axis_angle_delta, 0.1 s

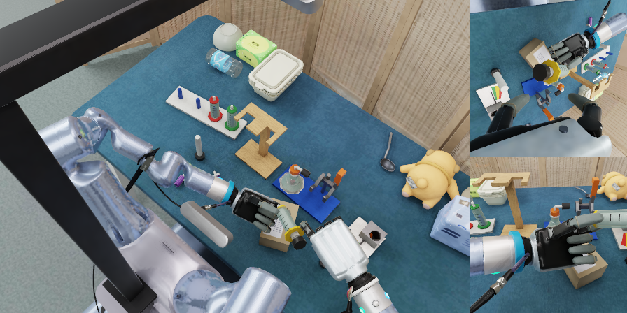R 250 -205 283, 28 53 -80, 7 82 57, 57, tips 4 62 133, 5 139 141, -7 87 84, -25 86 81, -44 91 80. L 283 -100 194, 0 -77 63, 50 -55 -67, 30, tips -1 69 136, 1 122 144, 11 83 87, 29 84 82, 48 90 80. Camera -112 -302 1196, 38 34 -86, 67 -74 0

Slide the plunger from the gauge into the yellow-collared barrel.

right position: 0.9 0.4 0.7; rotation: -0.58 -0.18 0.79 10.1; gripper: 6.4; thumb: 0.0 0.0 0.0; index: 0.0 0.0 0.0; ring: 0.0 0.0 0.0; little: 0.0 0.0 0.0
left position: 0.0 0.0 0.0; rotation: -0.71 -0.44 -0.55 0.1; gripper: 0.0; thumb: 0.0 -0.1 0.0; index: 0.0 -0.1 0.0; little: 0.0 0.0 0.0
